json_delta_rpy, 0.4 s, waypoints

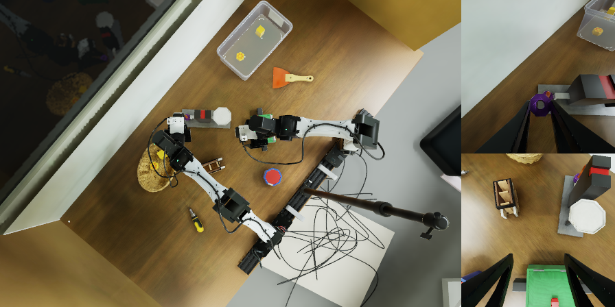R 356 5 147, 38 42 -82, 74 -67 0, 69. L 609 131 125, 52 -58 -63, -76 -65 -4, 27. Camera 314 157 1424, 4 -5 -100, -77 -64 0

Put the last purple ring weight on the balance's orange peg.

{"right": {"position": {"x": 0.1, "y": -0.1, "z": -0.1}, "grip": 0.75}, "left": {"position": {"x": 3.8, "y": -24.7, "z": -10.9}, "rotation": {"roll": -0.6, "pitch": -0.6, "yaw": -9.0}, "grip": 0.00}}
